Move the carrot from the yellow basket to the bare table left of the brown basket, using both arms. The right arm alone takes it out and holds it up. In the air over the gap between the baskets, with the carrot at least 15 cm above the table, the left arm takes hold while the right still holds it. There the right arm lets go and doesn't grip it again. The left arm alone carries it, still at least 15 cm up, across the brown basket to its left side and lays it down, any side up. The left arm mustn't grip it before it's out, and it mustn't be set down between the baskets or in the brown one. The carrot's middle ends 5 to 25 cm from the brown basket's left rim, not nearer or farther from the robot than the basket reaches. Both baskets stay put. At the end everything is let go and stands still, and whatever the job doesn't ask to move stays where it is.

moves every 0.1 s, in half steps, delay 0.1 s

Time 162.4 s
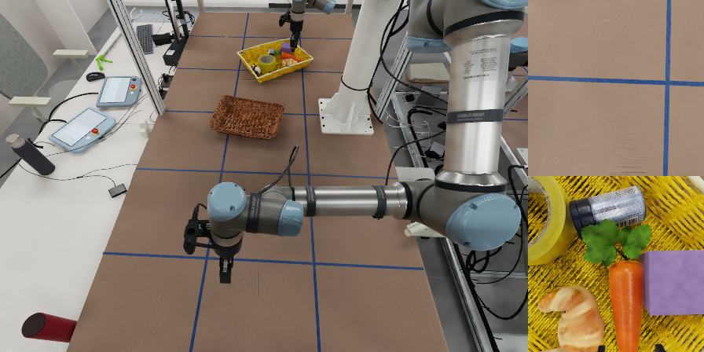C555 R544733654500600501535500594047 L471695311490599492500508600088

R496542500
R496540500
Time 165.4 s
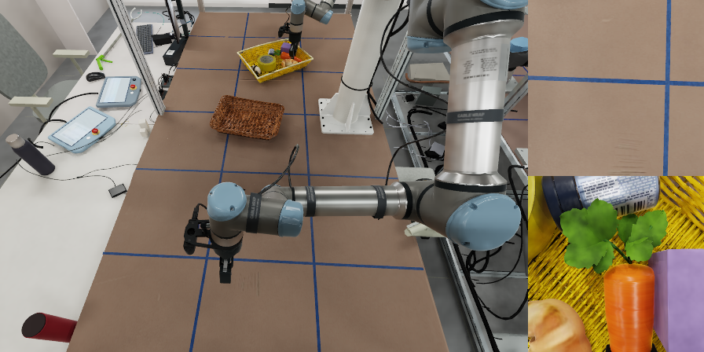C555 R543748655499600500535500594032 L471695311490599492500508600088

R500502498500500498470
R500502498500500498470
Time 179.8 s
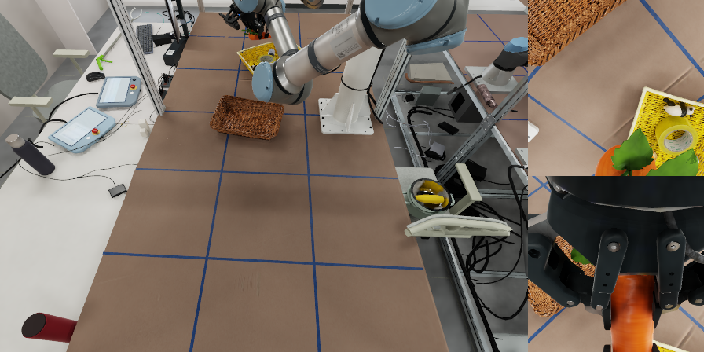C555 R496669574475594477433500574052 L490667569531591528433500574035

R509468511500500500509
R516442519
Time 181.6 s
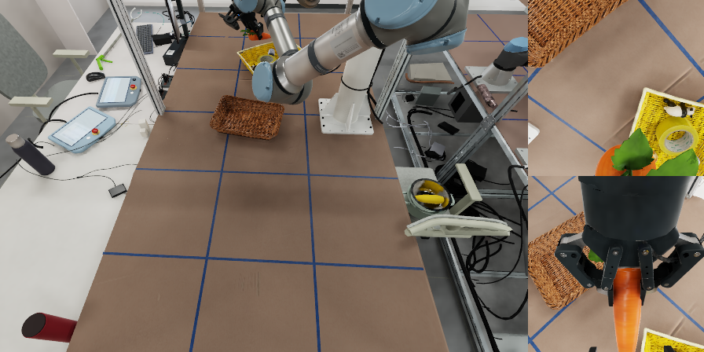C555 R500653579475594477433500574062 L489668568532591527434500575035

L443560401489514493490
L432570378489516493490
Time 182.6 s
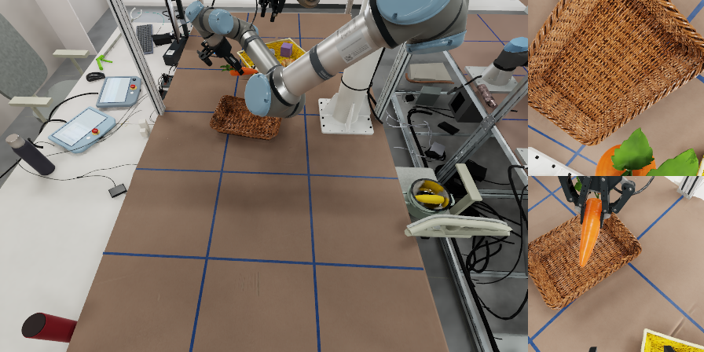C555 R500653579475594476433500574062 L467689522548587512451515586035

L435552277510512475490
L441544281514508477490
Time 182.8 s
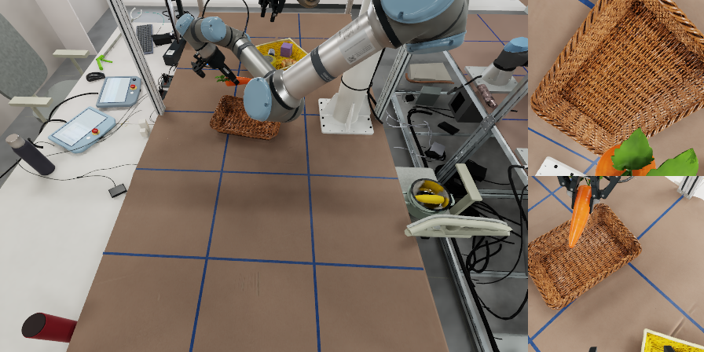C555 R500653579475594476433500574062 L463692509552584511455516588035

L448538286518506478490
L455532293520502480490
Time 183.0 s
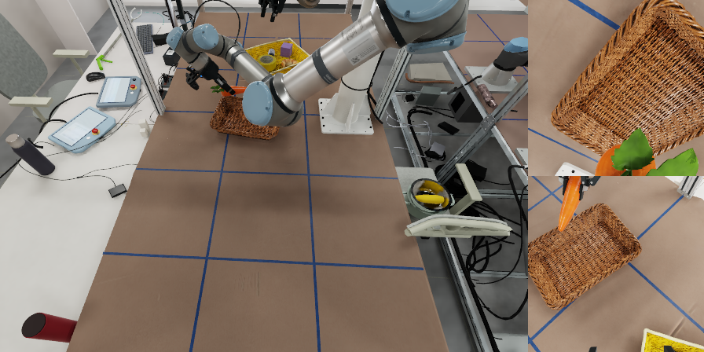C555 R500653579475594476433500574062 L460695496557581512457516589035

L461526301522500482490
L466522312523498484490
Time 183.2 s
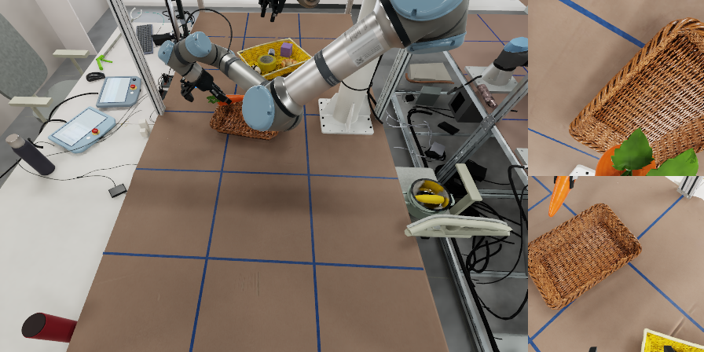C555 R500653579475594477433500574062 L458696487559579515459515590035

L474518326523496488490
L477514341523494490490
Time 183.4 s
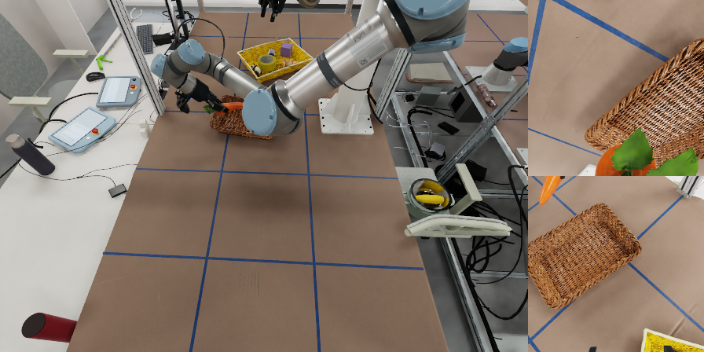C555 R500653579475594477433500574062 L455698476562576518459512590035

L483512357522494494490
L486508375520494496490
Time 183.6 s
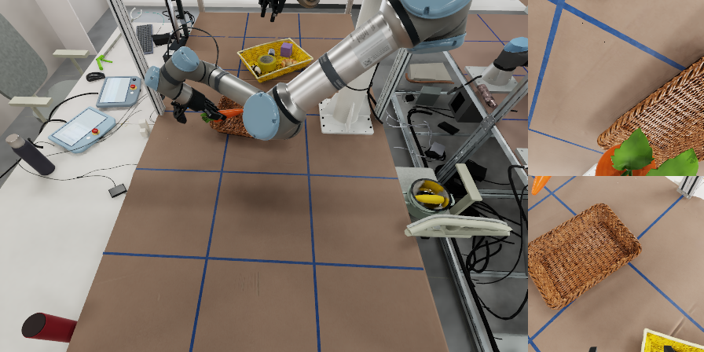C555 R500653579475594477433500574062 L454699466564574522459508591035

L488506395516494497490
L492504414514494499490
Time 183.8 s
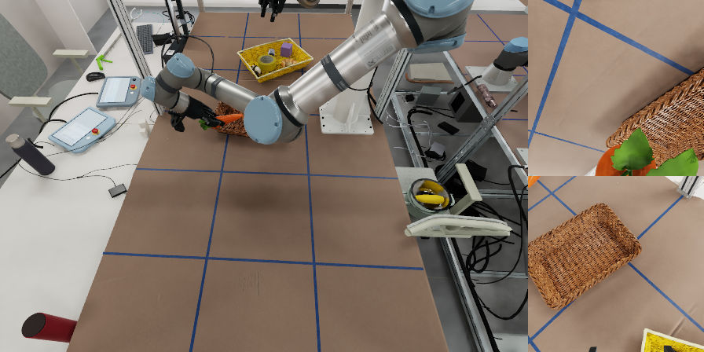C555 R500653579475594477433500574062 L453699457564572527457504590035

L494504438510496499490
L496504458506496499490
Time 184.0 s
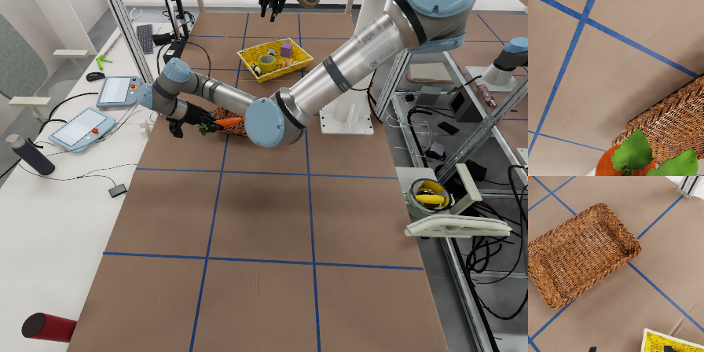C555 R500653579475594477433500574062 L453699452564571530457502590035

L498502474
L499502484
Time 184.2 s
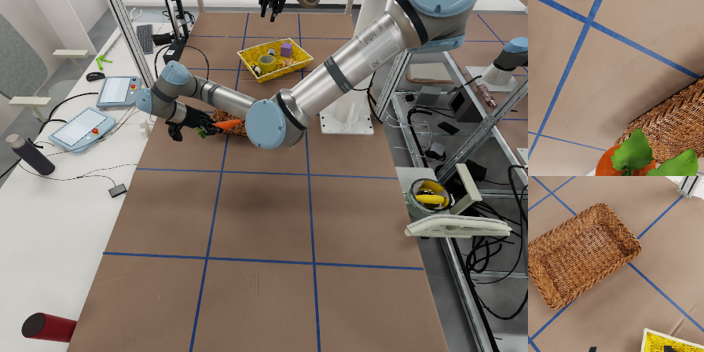C555 R500653579475594477433500574062 L452699450564570531456501590035

L499502490
L499502494
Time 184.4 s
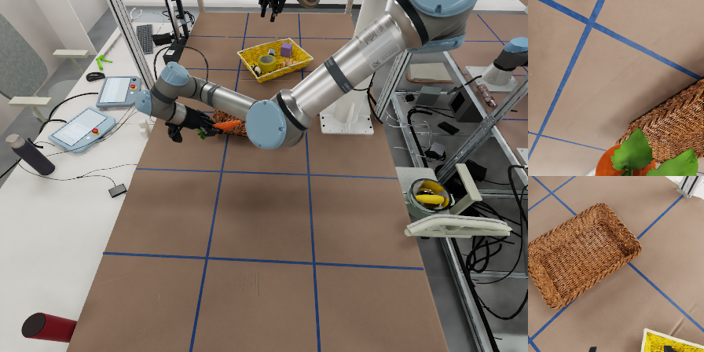C555 R500653579475594477433500574062 L452699450564570531456501590035

L500502496
hold
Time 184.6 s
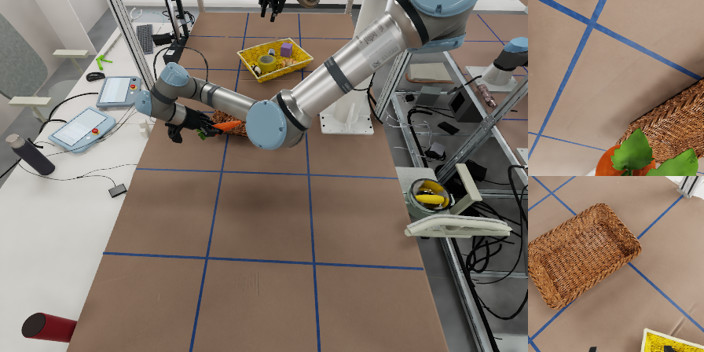C555 R500653579475594477433500574062 L452700449564570531456501590035

hold
hold
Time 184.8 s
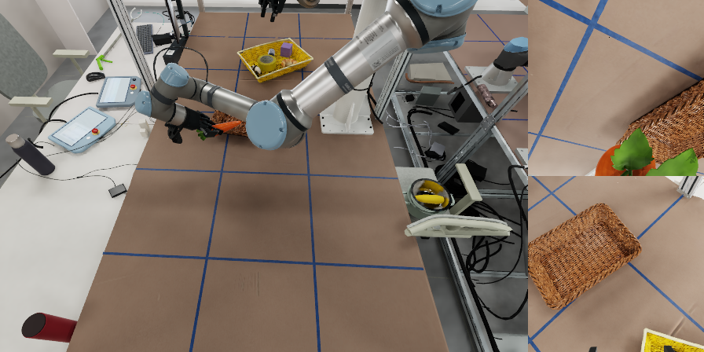C555 R500653579475594477433500574062 L452700449564570531455501589035

hold
L498506500
L492526503
L484558503
L478594506
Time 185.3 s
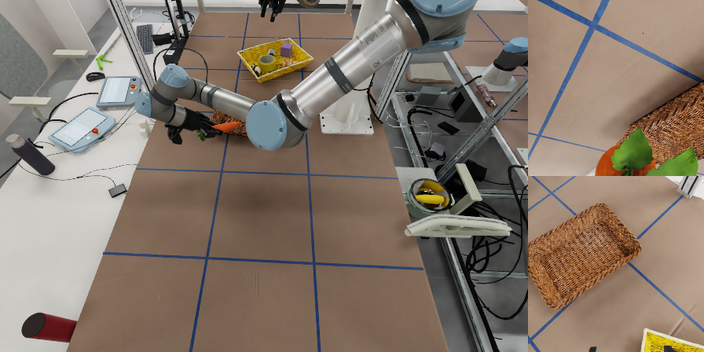C555 R500653579475594477433500574062 L452701448564570532455501589035

L479628510498502500490
L481654512
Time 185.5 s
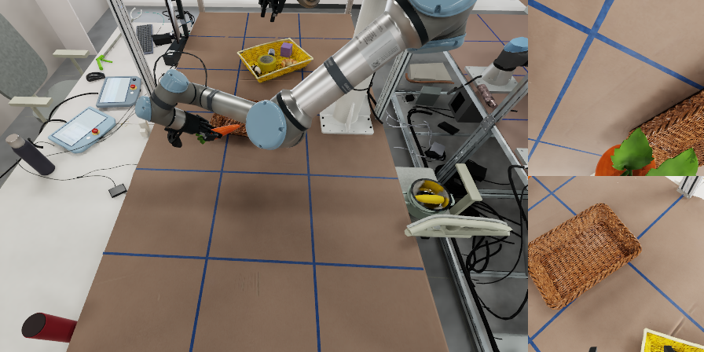C555 R500653579475594477433500574062 L450707448564570532455501589035

L487672511
L497680510
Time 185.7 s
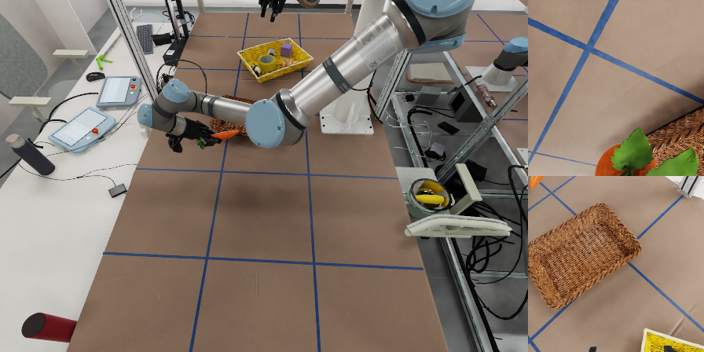C555 R500653579475594477433500574062 L449717448564571531455501589035

L507678507
L519668506
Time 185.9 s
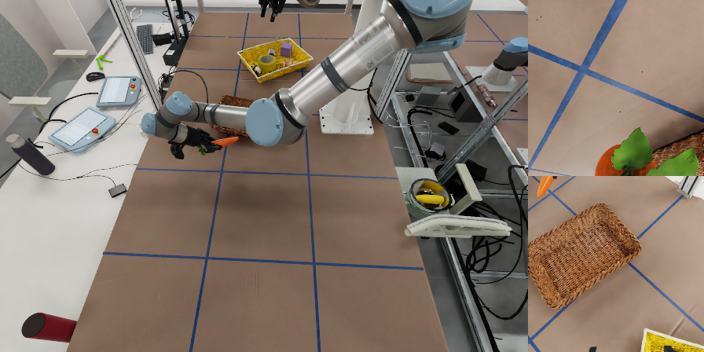C555 R500653579475594477433500574062 L448728449564571531455502589035

L526650504
L528624503502502500490
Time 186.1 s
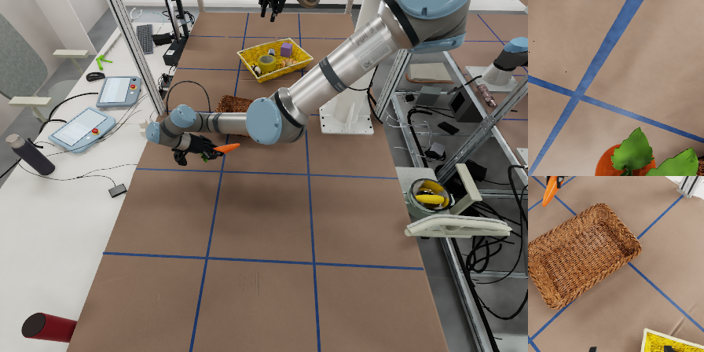C555 R500653579475594477433500574062 L449738448564571531455502589035

L526590504
L519558506
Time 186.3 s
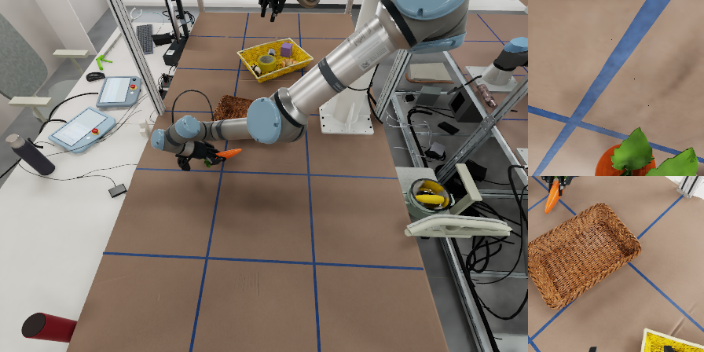C555 R500653579475594477433500574062 L450744448564571531455502589035

L513532507
L509516507
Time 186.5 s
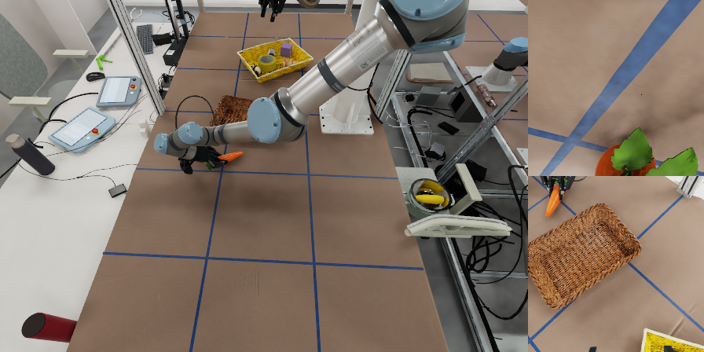C555 R500653579475594477433500574062 L452749448564570531455501589035

L505508508
L505506508
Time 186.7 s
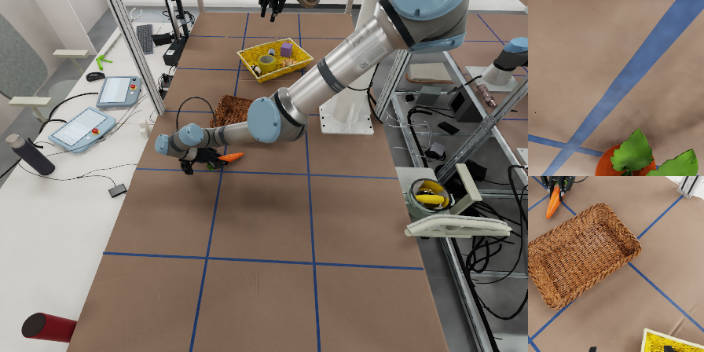C555 R500653579475594477433500574062 L452749448564571531455501589035

L505506508
L505504508
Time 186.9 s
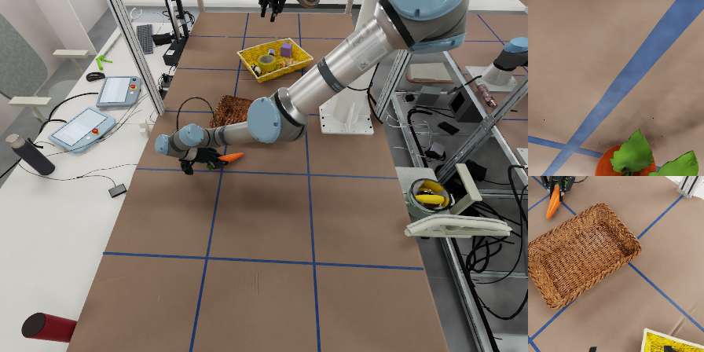C555 R500653579475594477433500574062 L452749448564570531455501589035

L505504508
L505504508
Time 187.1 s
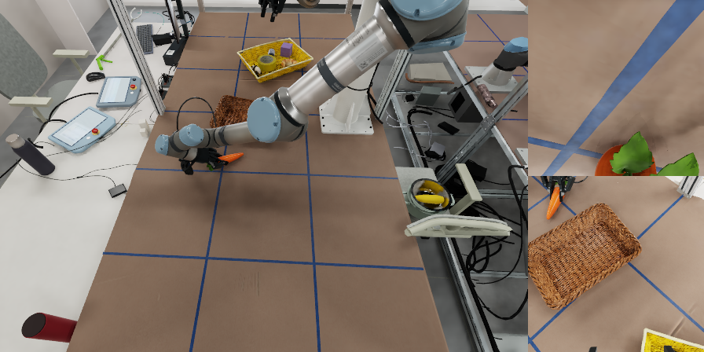C555 R500653579475594477433500574062 L452749448564570531455501589035

L505502508502500500532
L505502506502500500532
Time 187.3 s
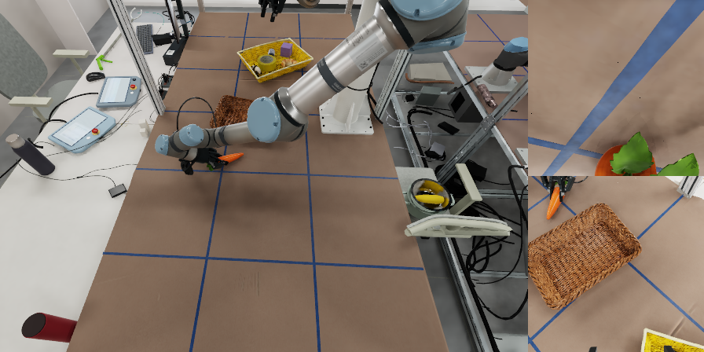C555 R500653579475594477433500574062 L452749448564570531455501589035

L505500506502500500532
L502500504500500500532
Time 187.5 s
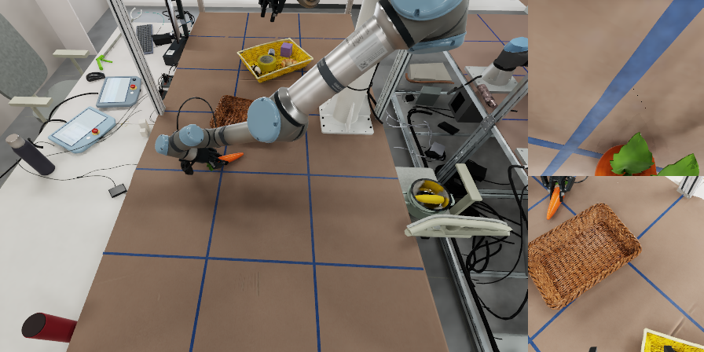C555 R500653579475594477433500574062 L452749448564570531455501589038

L494482499500502500525
L484464496500502498510
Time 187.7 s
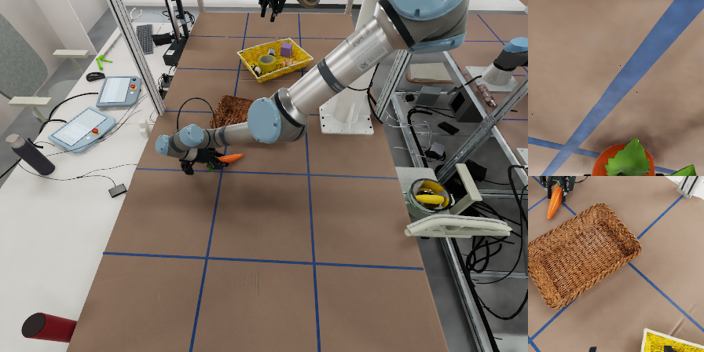C555 R500653579475594477433500574062 L452749448564570532455501589067

L464430485
L446400479
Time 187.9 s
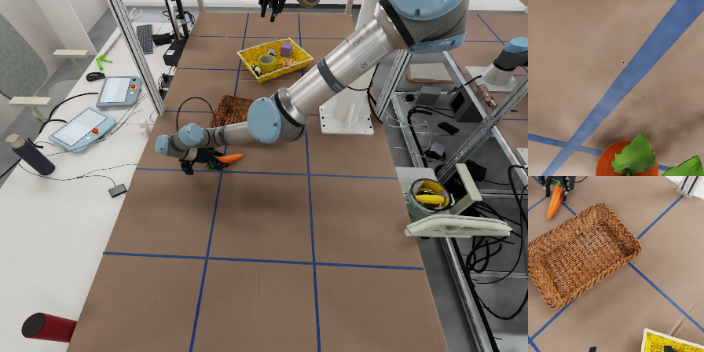C555 R500653579475594477433500574062 L451747447564570531455501589067

L442390477
L441388475
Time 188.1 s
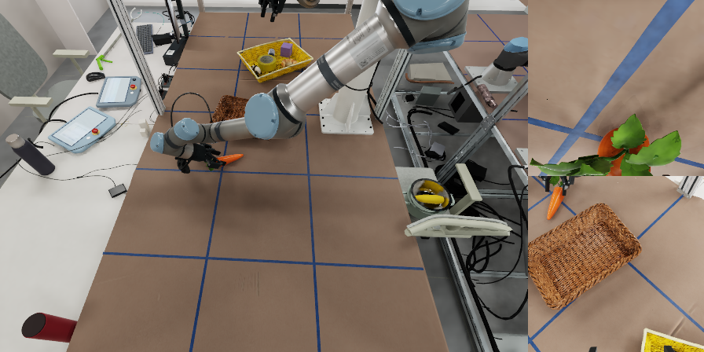C555 R500653579475594477433500574062 L447741446564570531455501590067

L456414484
L471442491
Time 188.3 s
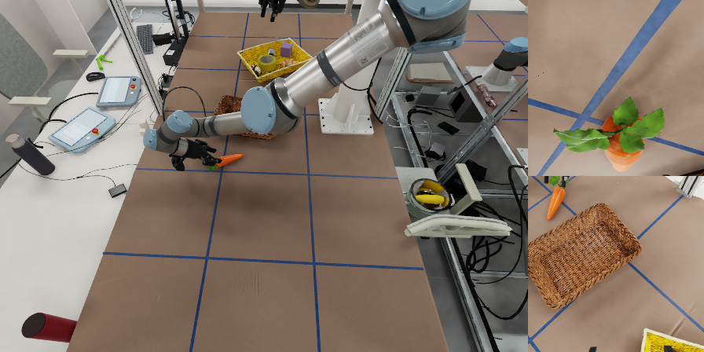C555 R500653579475594477433500574062 L444734444564570531455501590067

L484466498
L492482501
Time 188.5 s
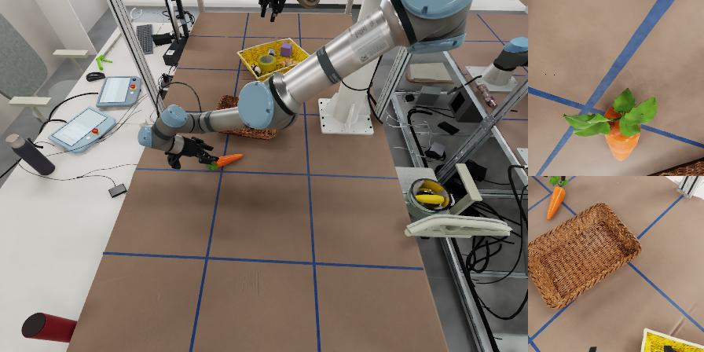C555 R500653579475594477433500574062 L443731444565570531455501590067

L494490503
L496494502
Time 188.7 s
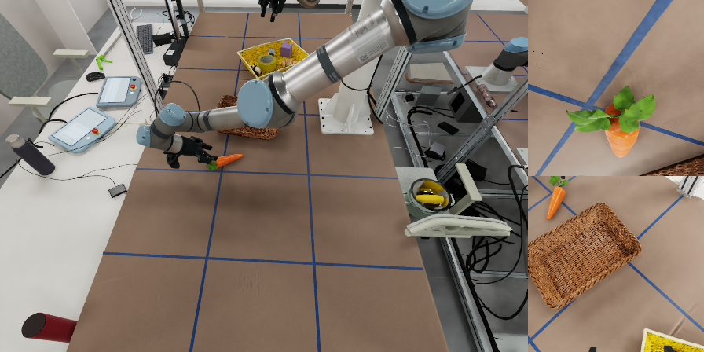C555 R500653579475594477433500574062 L442731444565570531455501590067

L498496502
hold
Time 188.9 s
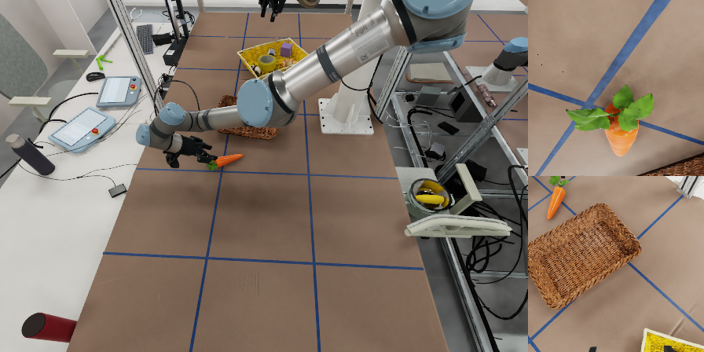C555 R500653579475594477433500574062 L442730444565570531456501590067

hold
hold
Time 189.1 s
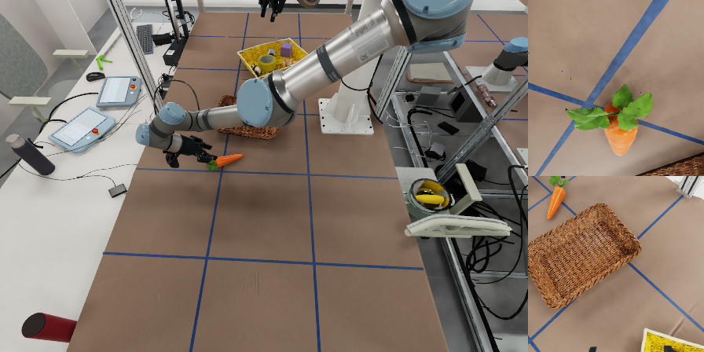C555 R500653579475594477433500574062 L442730444565570531456501590067

hold
hold
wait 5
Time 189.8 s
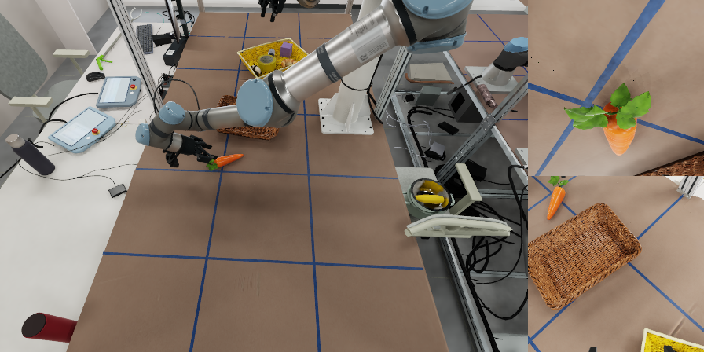C555 R500653579475594477433500574062 L442730444565570531456501590067

hold
hold
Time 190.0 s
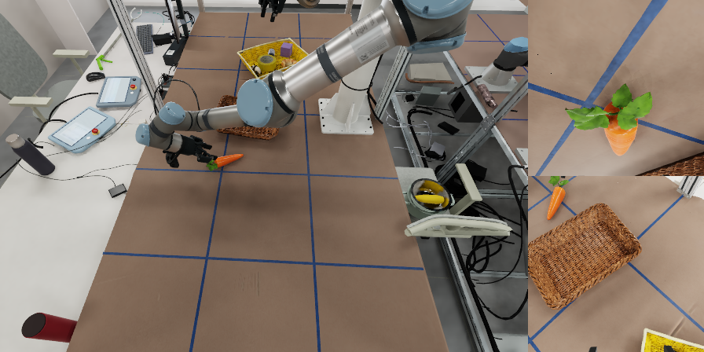C555 R500653579475594477433500574062 L442730444565570531456501590067

hold
hold
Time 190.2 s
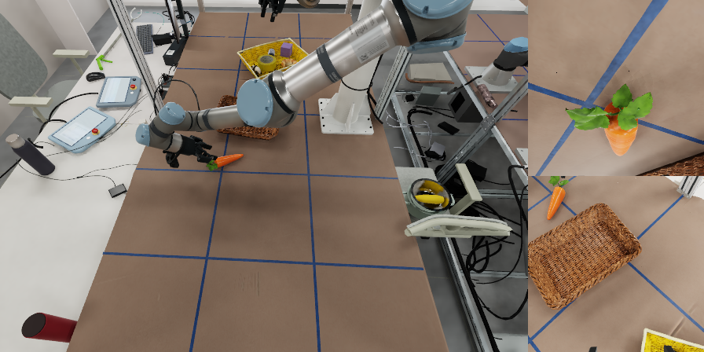C555 R500653579475594477433500574062 L442730444565570531456501590067

hold
hold
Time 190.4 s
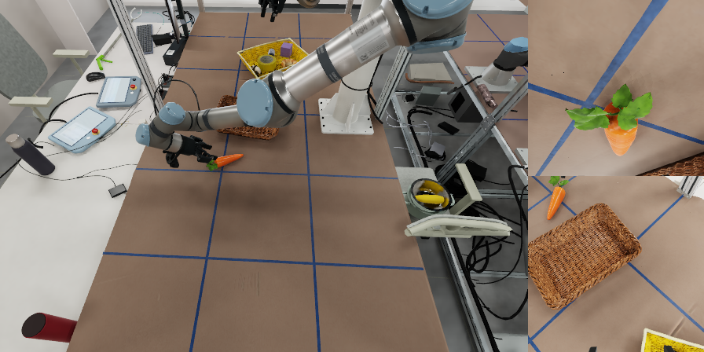C555 R500653579475594477433500574062 L442730444564570531456501590067

hold
hold
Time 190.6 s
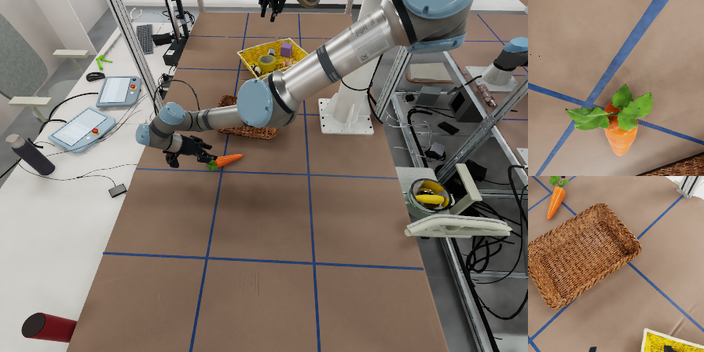C555 R500653579475594477433500574062 L442730444565570531456501590067

hold
hold
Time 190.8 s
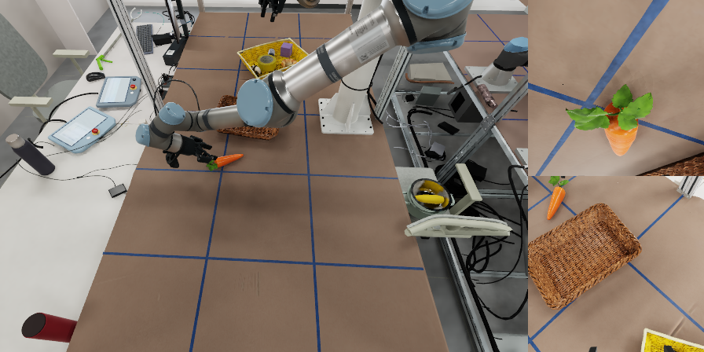C555 R500653579475594477433500574062 L442730444565570531456501590067

hold
hold
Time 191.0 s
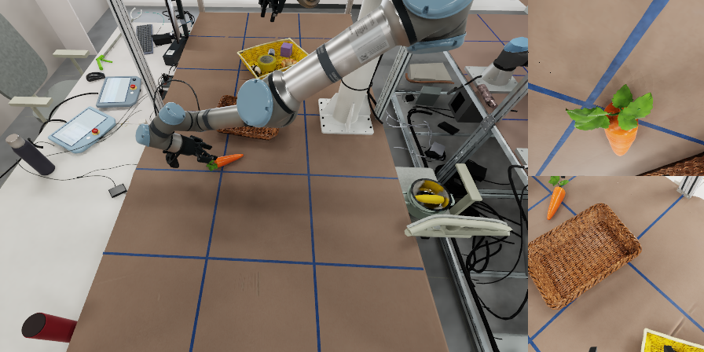C555 R500653579475594477433500574062 L442730444565570531456501590067

done
